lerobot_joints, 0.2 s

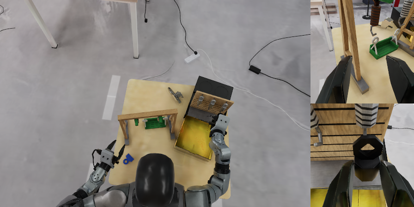R joints -31 -39 -18 -13 59 59 -31, 372 -292 147, 85 -25 -46, -29 -96 -3, 28. L joints 62 77 14 -41 -50 -35 7, 206 182 161, 91 -38 -18, -39 -92 1, 42. Camera 9 22 1073, 42 1 -91, 7 -100 2
{"right_j1.pos": -30.6, "right_j2.pos": -38.8, "right_j3.pos": -17.8, "right_j4.pos": -13.3, "right_j5.pos": 59.3, "right_j6.pos": 59.0, "right_j7.pos": -30.8, "right_grip.pos": 35, "left_j1.pos": 61.7, "left_j2.pos": 77.0, "left_j3.pos": 14.2, "left_j4.pos": -41.3, "left_j5.pos": -50.4, "left_j6.pos": -34.7, "left_j7.pos": 6.8, "left_grip.pos": 52}

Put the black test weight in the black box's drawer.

{"right_j1.pos": -29.5, "right_j2.pos": -38.4, "right_j3.pos": -18.5, "right_j4.pos": -14.8, "right_j5.pos": 60.5, "right_j6.pos": 60.1, "right_j7.pos": -31.8, "right_grip.pos": 0, "left_j1.pos": 61.7, "left_j2.pos": 77.0, "left_j3.pos": 14.2, "left_j4.pos": -41.3, "left_j5.pos": -50.4, "left_j6.pos": -34.7, "left_j7.pos": 6.8, "left_grip.pos": 52}
